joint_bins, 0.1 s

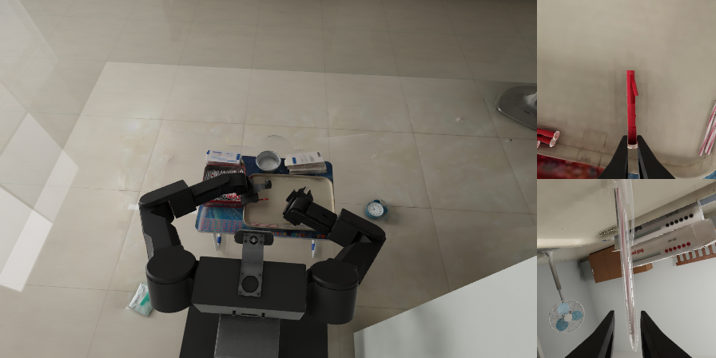R joints -45 28 69 -103 25 78 81, 474 -172 108, 87 -33 -37, 44 85 27, 20. L joints 56 -27 -77 85 58 -20 -64, 441 41 57, 8 -33 -94, -97 -24 0, 7. Camera -180 -43 1248, 52 2 -85, 7 -100 1

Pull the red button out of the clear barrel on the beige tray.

128 128 128 128 128 128 128 59 128 128 128 128 128 128 128 4
